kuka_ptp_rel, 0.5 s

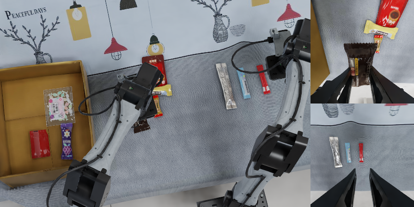R joints -30 114 107 -75 -5 -30, 363 -424 148, 17 0 -99, 0 -100 0, 32. L joints -36 116 102 -74 -1 -42, 322 -2 107, 4 -1 -100, 10 -100 1, 38. Camera 32 3 1419, 23 -4 -97, -19 -98 0

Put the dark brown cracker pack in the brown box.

R: GRIP(32.4)
L: PTP_REL {A1 9.80, A2 -3.67, A3 2.05, A4 -4.25, A5 -0.57, A6 11.71}
L: GRIP(34.7)
